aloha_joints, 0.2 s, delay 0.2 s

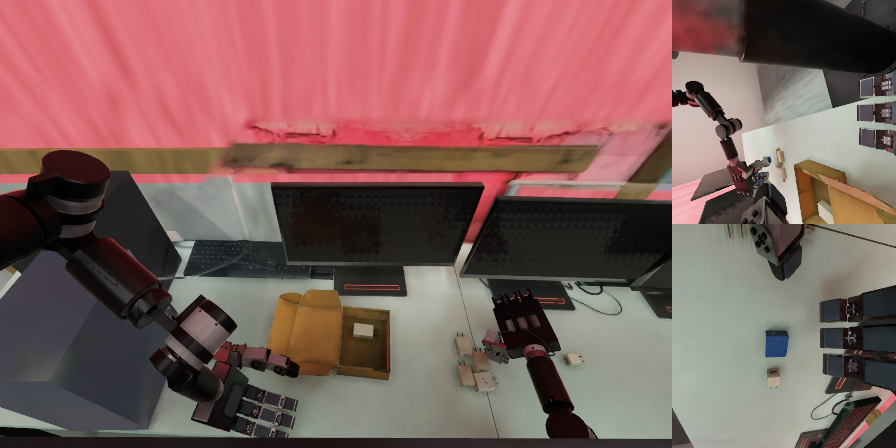R joints 68 -75 -83 -79 69 -25 -83, 386 -450 57, -25 -39 -88, -74 67 -9, 55, tips -112 -60 134, -115 -120 136, -93 -142 135, -70 -161 128. L joints -157 -76 34 103 -54 -68 -22, 247 99 156, -12 -99 1, -54 6 -84, 114, tips -111 42 144, -161 175 129, -136 197 129, -109 215 122. Torso joints 100. Base. Camera 43 -1 882, 69 1 -73, 0 -100 0
[-2.742, -1.330, 0.594, 1.803, -0.935, -1.189, -0.382, 1.00, -0.111, 0.042, 0.144, -0.161, 0.175, 0.129, -0.136, 0.197, 0.129, -0.109, 0.215, 0.122, 1.193, -1.301, -1.455, -1.382, 1.207, -0.433, -1.441, 0.49, -0.112, -0.060, 0.134, -0.115, -0.120, 0.136, -0.093, -0.142, 0.135, -0.070, -0.161, 0.128, 0.100, 0.000, 0.000, 0.000]

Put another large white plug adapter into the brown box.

[-2.742, -1.330, 0.594, 1.803, -0.935, -1.189, -0.382, 1.00, -0.112, 0.041, 0.144, -0.161, 0.175, 0.129, -0.136, 0.197, 0.129, -0.109, 0.215, 0.122, 1.496, -1.696, -1.388, -1.143, 1.178, -0.874, -1.611, 0.48, -0.112, -0.060, 0.134, -0.115, -0.120, 0.136, -0.093, -0.142, 0.135, -0.069, -0.161, 0.128, 0.100, 0.000, 0.000, 0.000]
